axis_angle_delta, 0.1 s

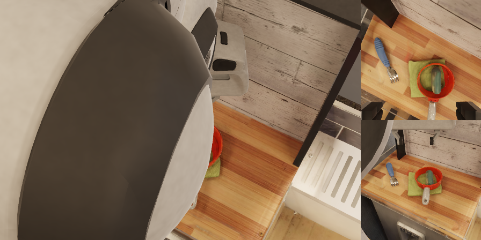R 323 53 153, -12 -3 -99, 49 -87 -3, 76. Camera -13 -144 875, 39 22 -90, 49 -87 0

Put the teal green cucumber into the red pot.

position: -1.2 0.4 0.4; rotation: 0.68 0.72 0.15 1.2; gripper: 7.8
